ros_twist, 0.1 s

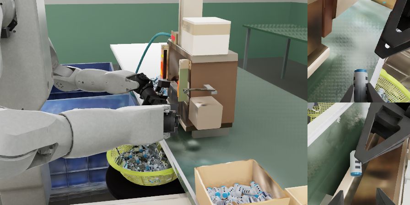R 540 -149 95, 28 88 -37, 9 36 93, 32. L 541 -86 75, 30 -88 -38, -88 -41 25, 13. Camera 297 -1098 527, 18 92 -35, 98 -19 0

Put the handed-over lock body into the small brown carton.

right_twist: {linear: {x: 0.000, y: 0.000, z: 0.000}, angular: {x: 0.00, y: 0.00, z: 0.00}}
right_gripper: {position: 0.033}
left_twist: {linear: {x: 0.006, y: -0.005, z: 0.001}, angular: {x: 0.00, y: 0.00, z: 0.00}}
left_gripper: {position: 0.000}
